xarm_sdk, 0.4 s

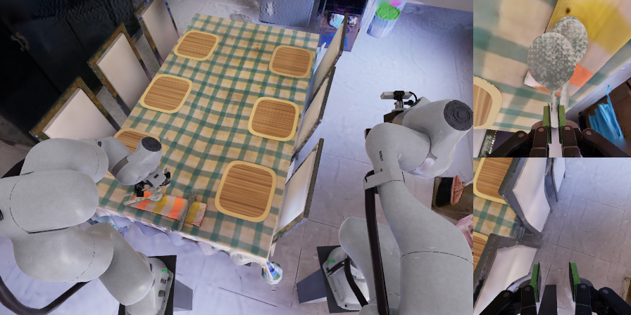R 347 -440 389, 48 0 -88, 0 -100 0, 39. L 335 456 73, -8 42 -90, -99 -16 2, 11. Camera -157 43 1134, 51 -2 -86, -5 -100 -1
right.set_servo_cartesian([347.0, -440.4, 388.7, 179.9, -28.8, -0.2])
right.set_gripper_position(378)
left.set_servo_cartesian([334.6, 455.8, 73.1, 178.9, 25.5, -81.4])
left.set_gripper_position(111)

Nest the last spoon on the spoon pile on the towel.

right.set_servo_cartesian([346.9, -440.5, 388.6, 179.8, -28.9, -0.2])
right.set_gripper_position(384)
left.set_servo_cartesian([315.5, 461.2, 49.0, 180.0, 26.1, -81.2])
left.set_gripper_position(0)
